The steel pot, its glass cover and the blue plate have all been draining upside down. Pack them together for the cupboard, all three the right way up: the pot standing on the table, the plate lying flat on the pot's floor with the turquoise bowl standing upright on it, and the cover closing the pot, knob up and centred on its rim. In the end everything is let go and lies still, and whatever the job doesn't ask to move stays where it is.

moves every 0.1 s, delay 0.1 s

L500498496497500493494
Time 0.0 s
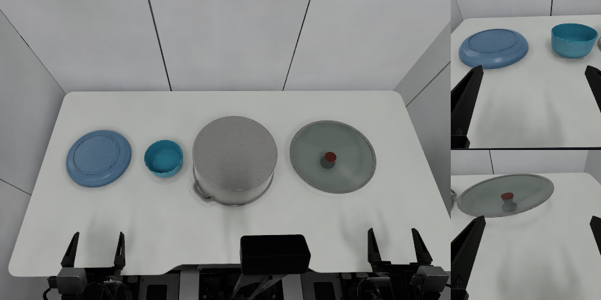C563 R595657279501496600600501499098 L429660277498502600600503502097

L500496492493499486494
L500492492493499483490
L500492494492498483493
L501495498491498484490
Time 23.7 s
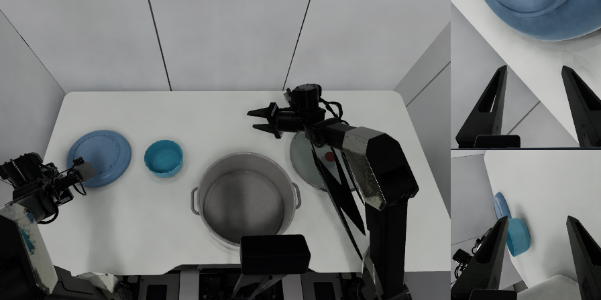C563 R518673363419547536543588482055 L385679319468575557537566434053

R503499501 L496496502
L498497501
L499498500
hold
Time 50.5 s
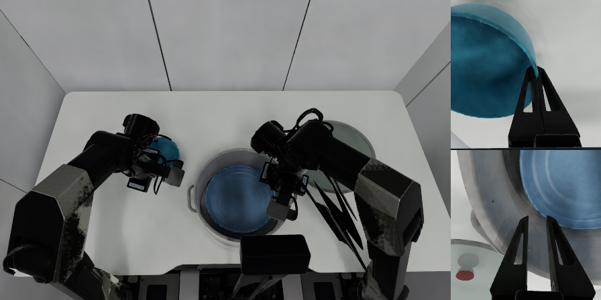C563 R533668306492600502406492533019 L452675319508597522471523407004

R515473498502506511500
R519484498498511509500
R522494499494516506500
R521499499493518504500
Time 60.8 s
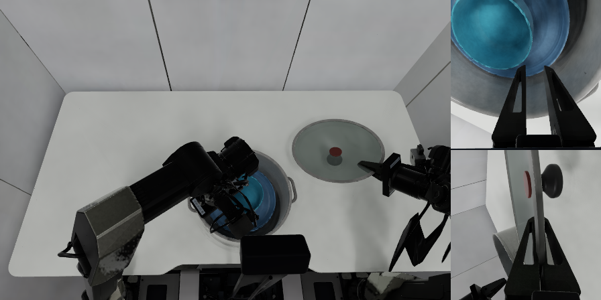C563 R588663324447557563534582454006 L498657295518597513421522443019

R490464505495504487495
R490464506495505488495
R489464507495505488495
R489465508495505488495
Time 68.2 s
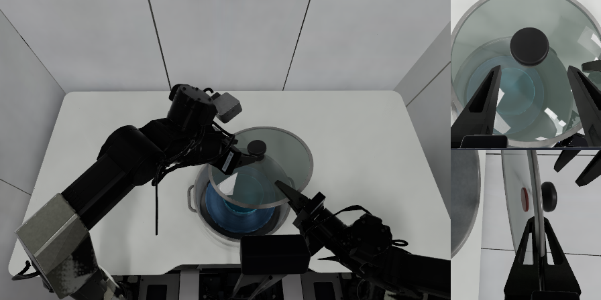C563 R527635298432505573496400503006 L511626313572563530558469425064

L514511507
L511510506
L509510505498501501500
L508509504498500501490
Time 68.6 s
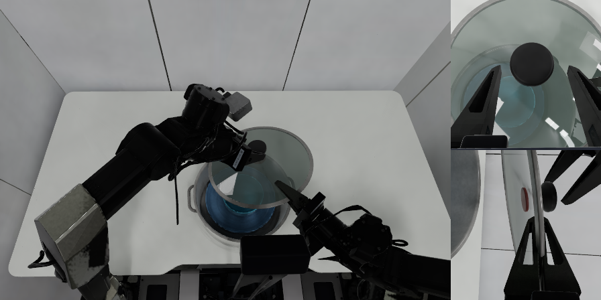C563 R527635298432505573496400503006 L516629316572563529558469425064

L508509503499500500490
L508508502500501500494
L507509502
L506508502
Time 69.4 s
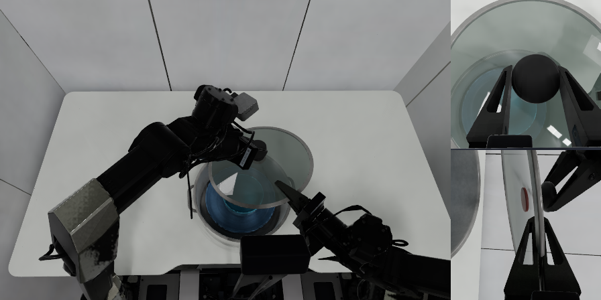C563 R527635298432505573496400503006 L519632318572563530558469425043

L502504499499501500460
L502503499
L502503499
L502503499
L501502499
L501502499
L501501499
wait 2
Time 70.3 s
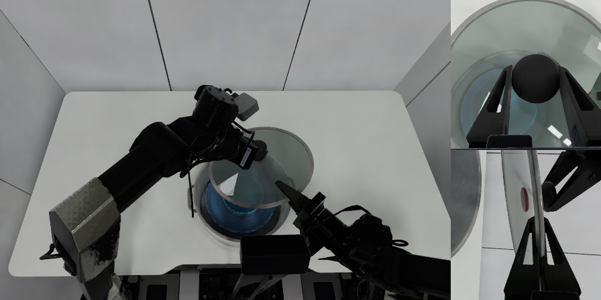C563 R527635299432505573496400503006 L519632318572563529558468425043

R499499500500500501529
R499499500500500501529
R500502500500500500519
R500505500 L501495499
R500505500 L500495499
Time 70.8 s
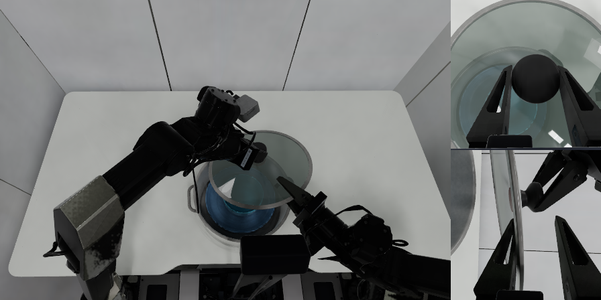C563 R527633299432503573498400502034 L519634318571565528559467426043

R500505500 L500495499
R500505500 L500495500
R510504489 L499496500
R520504478 L499496501
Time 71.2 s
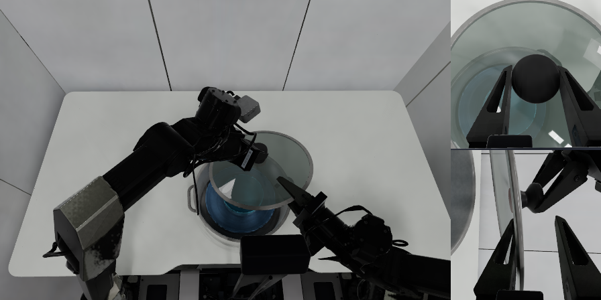C563 R527633298432502573498400502034 L519634318571564528558467425043

R525502472 L497496504
R524503472496499496500 L496496506
R522505472493498493500 L496496506
R516504479490497489500 L498495503507500504490
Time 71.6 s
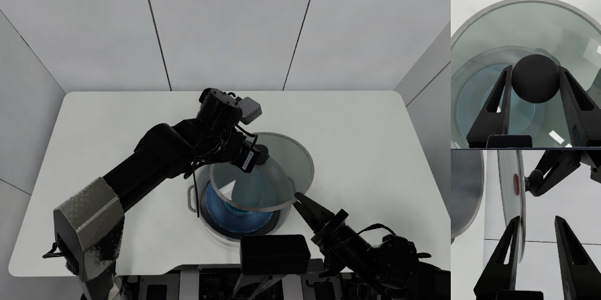C563 R536633289432506573496400505034 L520634317571565527558468425043

R510505486487497486500 L500494501514502508490
R508504491485498485500 L502496498515502509490
R508505491485498484500 L503498494514503508490
R505505495491499489500 L500501489511503506490
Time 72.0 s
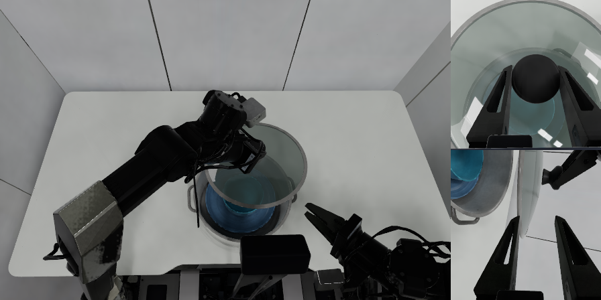C563 R541633283433529568481404522034 L518634319563567538560489421043

R502506499497500494500 L496504485508502504490
R502510499499500495500 L493508480505501503490
R502511499499500495500 L492509479
R502511499499500496500 L493507481
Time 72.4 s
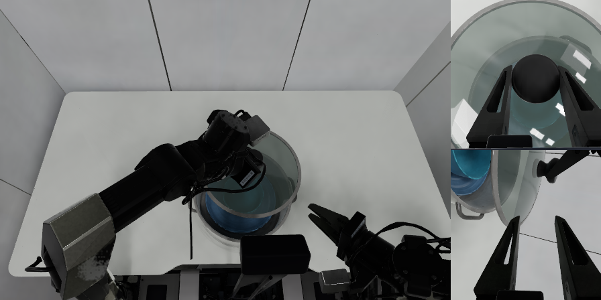C563 R541631283434534567477406525034 L517637313559568543559500419043

R502511499498500496500 L494505485
R501508499499500497500 L495504488
R501505500 L497503490
R500503500 L498502492
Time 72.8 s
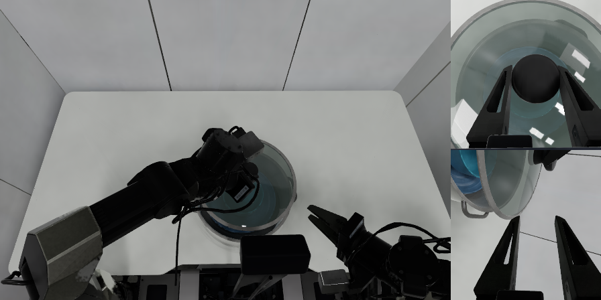C563 R541633282434536566475407526034 L514641308559568543558501419043

L498501493
L498501494
L498502494
L499501494
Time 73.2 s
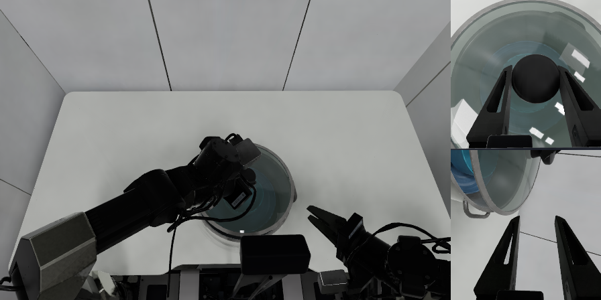C563 R541633282435537566475407526034 L513642305560568543558501419043

L500500496
L501498498
L501498500
L501498500
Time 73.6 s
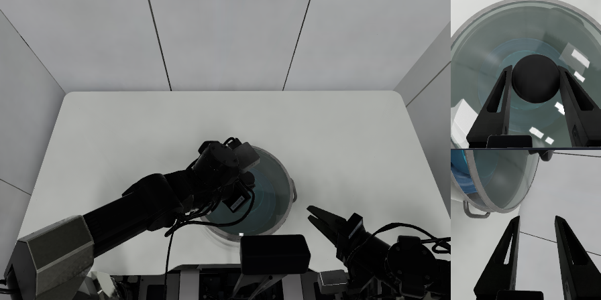C563 R541634282435537566474407526034 L512643304560568543558501419043

L501498500
L502498500
L502498500
hold
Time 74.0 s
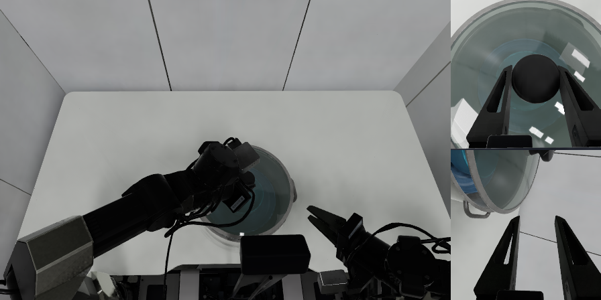C563 R541634282435537566474407526034 L513643304560567543558501419043

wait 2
L500512501501500499490
L500526501502500498490
L497529499
L496523499
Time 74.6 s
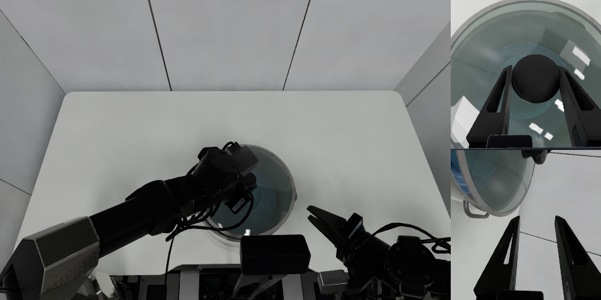C563 R541634282435537566474407526034 L514646305562564545558501419043

L499508500
L499503500
L498503500500500501524
L498503500500500501524
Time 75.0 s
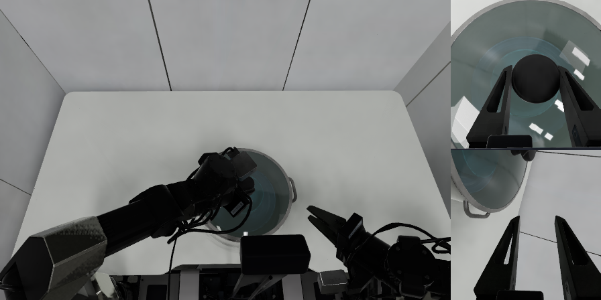C563 R541634282435537566474407526034 L513651304562564545558501419044

L498504500500500501519
L496512498498500504500
L497512498498500504500
L498509499498500503500
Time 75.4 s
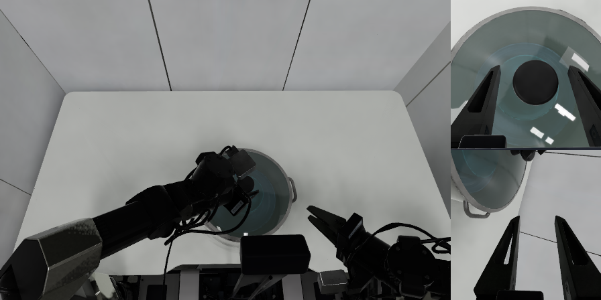C563 R541634282435537566474407526034 L513648305563562546559501419065

L499507500
L490491493
L480475486
L476460483
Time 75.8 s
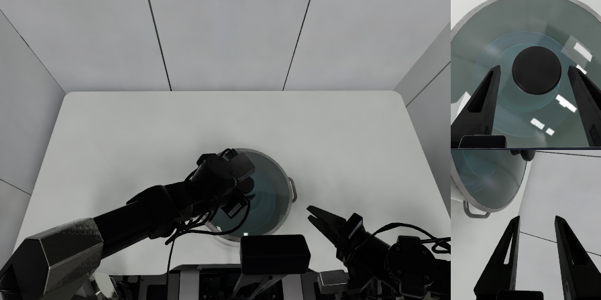C563 R541634282435537566474407526034 L510650303560567544558501419065

L475453483502500496500
L485470489502500497500
L495485495
L499496499
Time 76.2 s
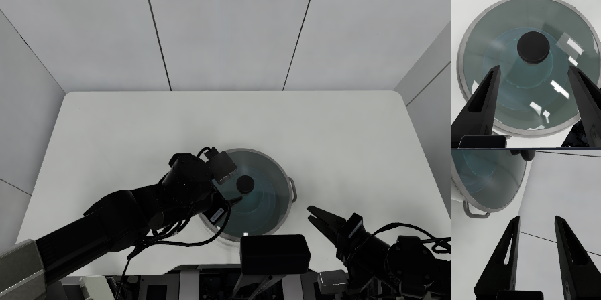C563 R541634282435537566474407526034 L503638297562564545558501419065

hold
hold
hold
hold
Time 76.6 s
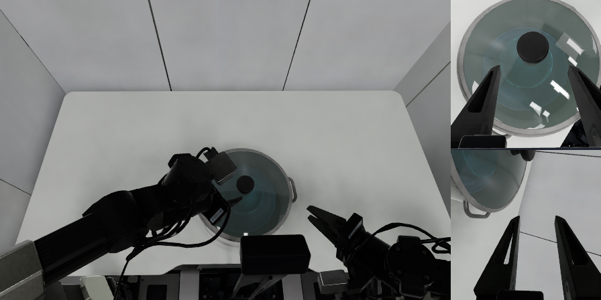C563 R541634282435537566474407526034 L503638297562564545558501419065

hold
hold
hold
hold
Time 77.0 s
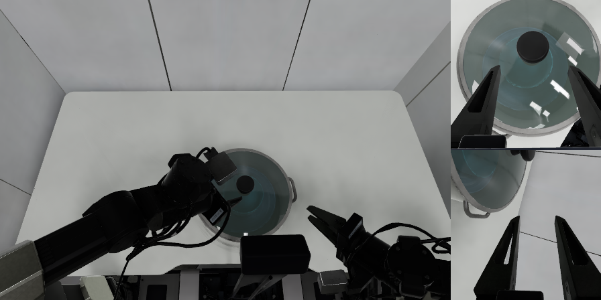C563 R541634282435537566474407526034 L503638297562565545558501419065

hold
hold
hold
hold
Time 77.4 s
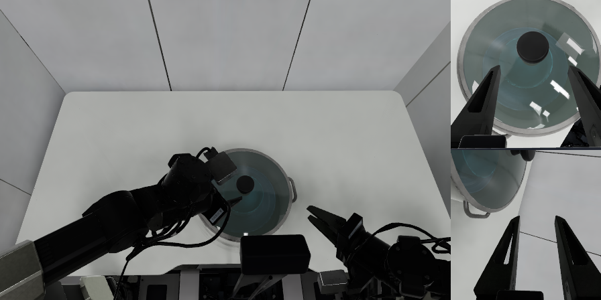C563 R541634282435537566474407526034 L503638297562564545558501419065

done
